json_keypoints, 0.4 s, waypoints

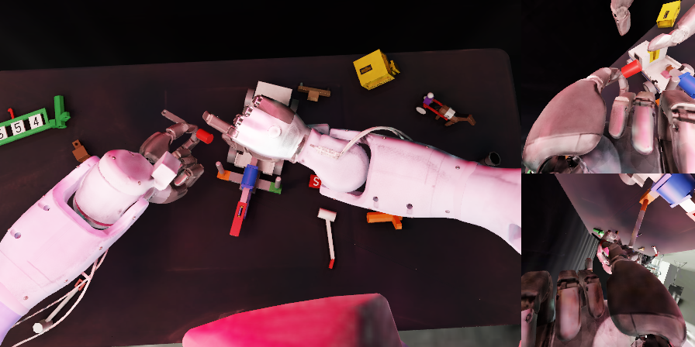R 489 63 191, 48 58 -66, -52 -42 -75, 35, tips -54 -66 200, -49 -110 200, -28 -75 101, -8 -76 93, 11 -84 84. L 502 114 148, 70 -70 -14, -37 -19 -91, 4, tips -42 89 189, -42 100 188, -28 79 97, -7 80 91, 12 87 82. Camera 240 24 946, 20 -2 -98, -11 -99 0
{"right": {"points": [431.3, -6.0, 269.7, 503.3, 74.8, 211.1, 474.8, 51.5, 169.9], "thumb": [-53.6, -66.2, 199.9], "index": [-49.3, -110.4, 200.3], "middle": [-28.2, -74.6, 100.9], "ring": [-8.3, -75.7, 92.6], "little": [11.3, -83.9, 83.7]}, "left": {"points": [417.8, 198.1, 164.6, 497.4, 111.9, 137.0, 506.2, 116.4, 158.9], "thumb": [-42.0, 88.7, 189.4], "index": [-41.9, 100.1, 188.3], "middle": [-27.7, 78.8, 96.6], "ring": [-6.9, 80.2, 90.7], "little": [12.4, 86.7, 82.2]}}

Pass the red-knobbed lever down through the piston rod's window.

{"right": {"points": [431.5, -6.2, 269.7, 503.9, 75.0, 211.7, 474.4, 50.9, 169.2]}, "left": {"points": [423.4, 191.0, 163.4, 503.8, 104.3, 140.9, 512.3, 109.9, 158.1], "thumb": [-42.1, 88.6, 189.5], "middle": [-27.8, 78.9, 96.4], "ring": [-6.9, 80.1, 90.8]}}
